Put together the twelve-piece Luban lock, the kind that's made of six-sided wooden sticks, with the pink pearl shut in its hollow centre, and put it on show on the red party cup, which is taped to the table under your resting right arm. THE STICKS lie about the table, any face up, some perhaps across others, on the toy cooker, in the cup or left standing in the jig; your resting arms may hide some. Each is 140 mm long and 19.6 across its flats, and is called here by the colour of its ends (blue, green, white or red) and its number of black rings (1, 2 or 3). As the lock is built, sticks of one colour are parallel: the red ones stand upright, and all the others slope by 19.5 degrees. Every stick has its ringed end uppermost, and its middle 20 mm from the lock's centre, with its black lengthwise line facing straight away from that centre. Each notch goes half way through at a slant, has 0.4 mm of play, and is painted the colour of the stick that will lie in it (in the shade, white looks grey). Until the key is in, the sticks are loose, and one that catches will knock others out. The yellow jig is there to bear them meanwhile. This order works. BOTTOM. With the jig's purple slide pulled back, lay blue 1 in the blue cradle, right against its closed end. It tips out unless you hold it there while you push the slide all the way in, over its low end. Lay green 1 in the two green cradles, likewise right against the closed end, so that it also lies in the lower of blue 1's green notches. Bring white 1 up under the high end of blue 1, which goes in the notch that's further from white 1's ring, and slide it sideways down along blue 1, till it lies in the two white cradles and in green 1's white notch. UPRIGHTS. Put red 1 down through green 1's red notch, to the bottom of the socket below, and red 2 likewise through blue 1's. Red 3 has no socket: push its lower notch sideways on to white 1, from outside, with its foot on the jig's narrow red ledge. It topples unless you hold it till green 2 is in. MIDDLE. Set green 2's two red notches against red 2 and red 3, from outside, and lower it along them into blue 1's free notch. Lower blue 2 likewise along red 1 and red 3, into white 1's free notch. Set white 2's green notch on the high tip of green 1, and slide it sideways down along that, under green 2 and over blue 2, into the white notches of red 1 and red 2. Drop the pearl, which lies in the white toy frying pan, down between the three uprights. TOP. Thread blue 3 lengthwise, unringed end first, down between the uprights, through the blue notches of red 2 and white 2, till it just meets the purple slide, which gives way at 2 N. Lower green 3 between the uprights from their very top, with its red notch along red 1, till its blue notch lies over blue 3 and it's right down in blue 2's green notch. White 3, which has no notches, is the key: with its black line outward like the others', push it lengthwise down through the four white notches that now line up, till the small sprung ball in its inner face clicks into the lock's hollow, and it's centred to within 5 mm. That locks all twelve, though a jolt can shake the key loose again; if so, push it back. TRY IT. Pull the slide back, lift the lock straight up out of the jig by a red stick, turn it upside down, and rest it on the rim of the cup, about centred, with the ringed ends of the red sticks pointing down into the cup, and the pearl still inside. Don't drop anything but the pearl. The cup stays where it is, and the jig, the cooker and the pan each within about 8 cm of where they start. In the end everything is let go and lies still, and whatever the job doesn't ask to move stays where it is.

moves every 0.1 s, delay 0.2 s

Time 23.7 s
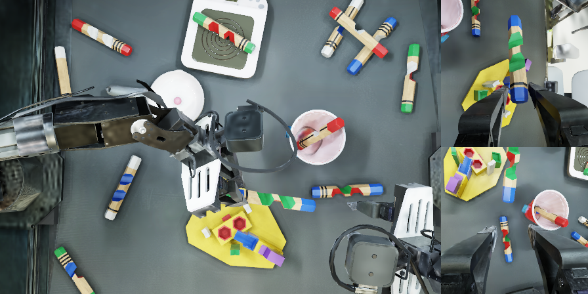C585 R537658232449583520507481598035 L498667239558568456502445417021

R506500501494493510500 L459520494503511502490
R506500500494493510500 L459520493503512502490
R506500501494494511500 L458520493503512502490
R506501500495494510500 L461519494503511502490
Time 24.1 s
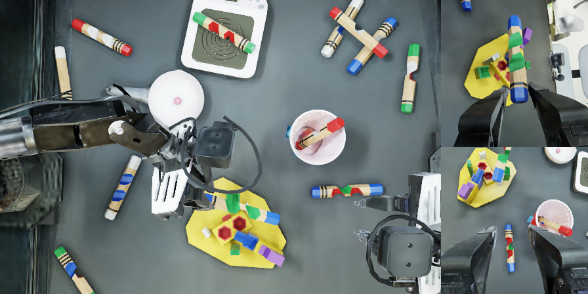C585 R539656233436576509500488599035 L485673236551571451488450414021

R504502500496496506500 L472514495501507502490
R504503500496496506500 L479516496501505502490
R504502500496495507500 L482518495501505502490
R504501501495495508500 L483518494500504502490
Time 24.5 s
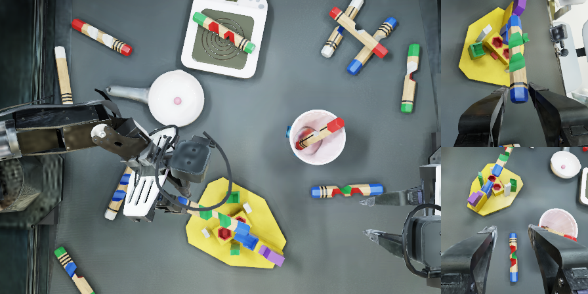C585 R541654233427568499493494600035 L474678234544573448478453415021

R504503500495496506500 L486515495500503502490
R503503500495497505500 L491514496
R502503499496497504500 L495513496
R501503499496497504500 L497514495
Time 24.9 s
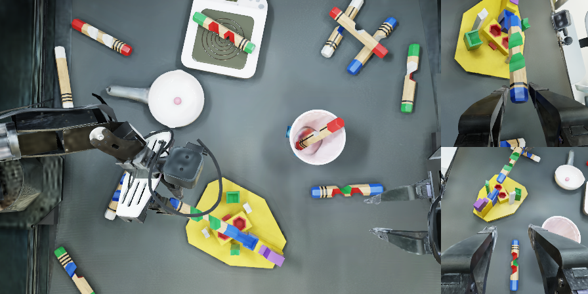C585 R543653233420560492487497599035 L470683233541575448474455415021

R501503499496498503500 L497514494498501503490
R501504500496498503500 L496515493498501503490
R501504500497499502500 L496512495499501503490
R500505500497500500500 L496509495
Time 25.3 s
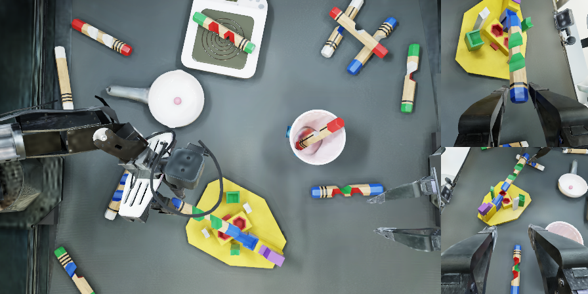C585 R544652233417554486483498598035 L471685233542574448473455415021

R499505499 L497505496
R499506499 L497505496
R499506499 L497504496
R499505499 L497504496
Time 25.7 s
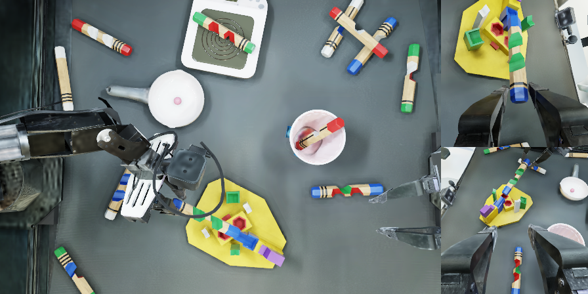C585 R544652233416552485482500598035 L471687233541575447473455415021

R499504499 L497504497
R499505499 L497503496
R500502500 L498502497
L498502498
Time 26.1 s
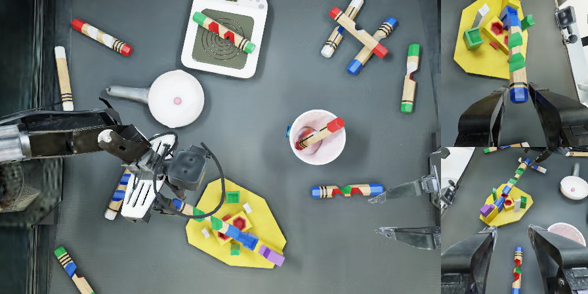C585 R544653233416553485482500598035 L471687233540575447473455415021

L498502499
L498501499
hold
hold
